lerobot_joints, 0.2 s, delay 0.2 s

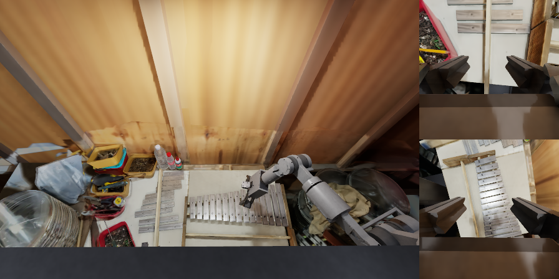R joints 112 -91 -95 -62 24 71 -59, 461 -160 342, 7 29 -95, 98 -22 0, 74. L joints 88 111 -66 -15 79 27 -121, 260 295 128, 33 3 -94, 11 -99 1, 64. Torso joints 381. Base. Camera 107 1 1272, 59 0 -80, 0 -100 0
{"right_j1.pos": 111.8, "right_j2.pos": -91.5, "right_j3.pos": -95.0, "right_j4.pos": -61.7, "right_j5.pos": 23.5, "right_j6.pos": 70.6, "right_j7.pos": -59.3, "right_grip.pos": 100, "left_j1.pos": 87.8, "left_j2.pos": 111.3, "left_j3.pos": -65.8, "left_j4.pos": -15.3, "left_j5.pos": 78.5, "left_j6.pos": 26.9, "left_j7.pos": -121.4, "left_grip.pos": 86, "t1.pos": 381.0, "forward.pos": 0.0, "left.pos": 0.0, "turn_left.pos": 0.0}

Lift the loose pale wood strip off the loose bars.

{"right_j1.pos": 111.6, "right_j2.pos": -91.4, "right_j3.pos": -94.9, "right_j4.pos": -64.3, "right_j5.pos": 23.5, "right_j6.pos": 73.1, "right_j7.pos": -58.5, "right_grip.pos": 100, "left_j1.pos": 83.9, "left_j2.pos": 112.3, "left_j3.pos": -58.0, "left_j4.pos": -1.9, "left_j5.pos": 94.8, "left_j6.pos": 29.6, "left_j7.pos": -146.9, "left_grip.pos": 75, "t1.pos": 368.3, "forward.pos": 0.1, "left.pos": 0.0, "turn_left.pos": 0.0}
